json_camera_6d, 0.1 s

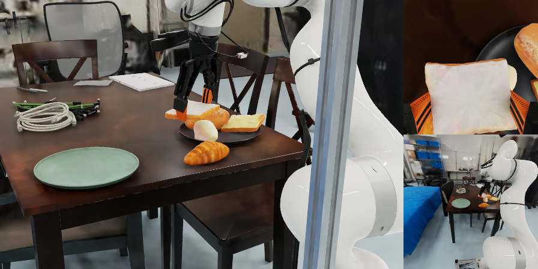R -23 -62 1443, -13 87 47, 56 -33 76, 111. Camera 508, 0 -95 -32
{"arm": {"position": [-0.023, -0.062, 1.443], "rotation": [-0.820, -0.365, 0.441, 0.557, -0.328, 0.763], "gripper": 0.111}}

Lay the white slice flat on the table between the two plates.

{"arm": {"position": [-0.055, -0.055, 1.430], "rotation": [-0.800, -0.388, 0.458, 0.580, -0.302, 0.757], "gripper": 0.071}}
